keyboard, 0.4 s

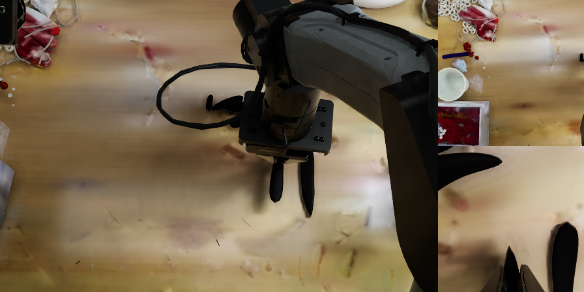R 69 662 300, -1 100 -2, 99 0 -14, 11. L -217 372 298, 0 87 49, 100 2 -4, 98. Camera 693, -1 90 43, 100 1 0

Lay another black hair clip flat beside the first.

R> f4 e1 x4
